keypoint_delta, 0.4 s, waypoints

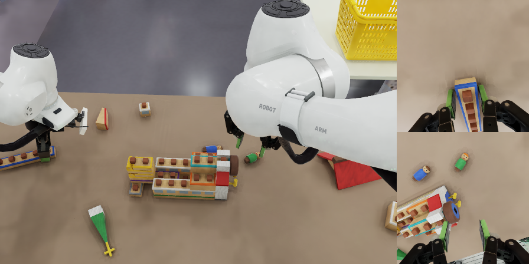R 120 603 438, -2 100 0, 90 2 -43, 51. L -438 762 537, -25 96 -8, 31 0 -95, 39. Camera 778, 0 78 62, 100 0 0

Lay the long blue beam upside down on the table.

R493507526476489508452503488 L499499501489499535513500461
